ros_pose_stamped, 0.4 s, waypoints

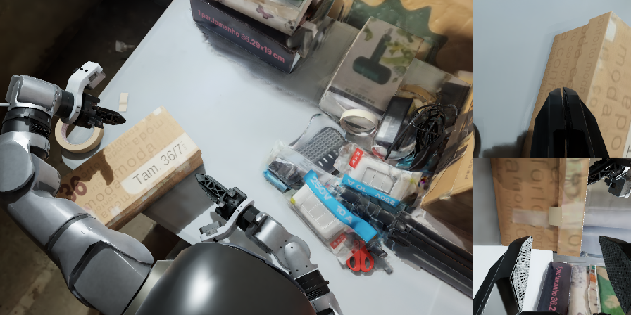R 177 150 87, 16 97 -17, 4 16 99, 52. L 205 365 104, 36 -49 -80, -3 -86 51, 0. Camera 95 25 734, 24 14 -96, 50 -87 0
right_pose: {position: {x: 0.1773, y: 0.1504, z: 0.0868}, orientation: {x: 0.068, y: 0.761, z: 0.644, w: 0.049}}
right_gripper: {position: 0.0516}
left_pose: {position: {x: 0.2049, y: 0.3647, z: 0.1042}, orientation: {x: 0.947, y: 0.035, z: 0.180, w: 0.264}}
left_gripper: {position: 0.0000}

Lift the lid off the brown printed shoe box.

right_pose: {position: {x: 0.1767, y: 0.1515, z: 0.0905}, orientation: {x: 0.067, y: 0.758, z: 0.647, w: 0.049}}
right_gripper: {position: 0.0512}
left_pose: {position: {x: 0.2049, y: 0.3649, z: 0.1043}, orientation: {x: 0.947, y: 0.035, z: 0.180, w: 0.264}}
